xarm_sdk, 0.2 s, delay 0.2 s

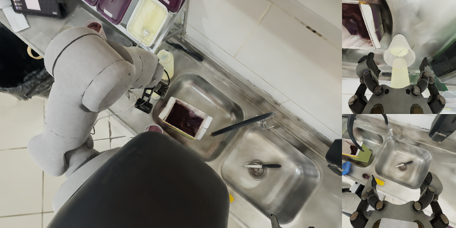R 252 -448 242, 76 31 -58, 38 -93 0, 121. L 331 245 107, 4 1 -100, -24 97 0, 109. Camera 182 22 936, 13 11 -99, 64 -77 0
right.set_servo_cartesian([251.6, -447.6, 241.8, -180.0, -54.8, 22.2])
right.set_gripper_position(850)
left.set_servo_cartesian([331.0, 245.4, 106.5, 179.9, 2.1, -166.4])
left.set_gripper_position(769)

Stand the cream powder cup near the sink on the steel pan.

left.set_servo_cartesian([332.2, 247.2, 88.8, 180.3, 2.0, -166.3])
left.set_gripper_position(778)
